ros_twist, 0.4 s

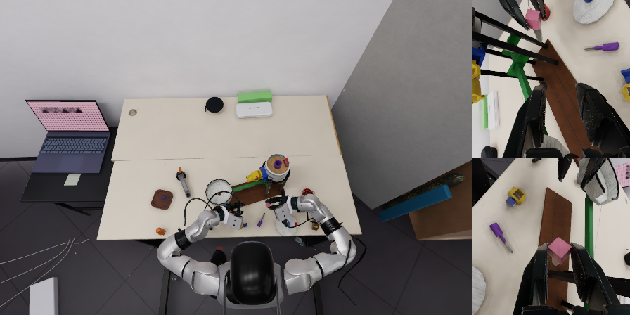R 270 -89 153, 13 79 -59, 72 33 61, 23. L 257 22 150, 33 -76 -56, -69 21 -69, 30. Camera 20 39 1116, 44 0 -90, -2 -100 -1

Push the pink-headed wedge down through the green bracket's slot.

right_twist: {linear: {x: 0.055, y: -0.102, z: 0.008}, angular: {x: 0.18, y: 0.25, z: -0.43}}
right_gripper: {position: 0.011}
left_twist: {linear: {x: 0.000, y: 0.000, z: 0.000}, angular: {x: 0.00, y: 0.00, z: -0.01}}
left_gripper: {position: 0.030}
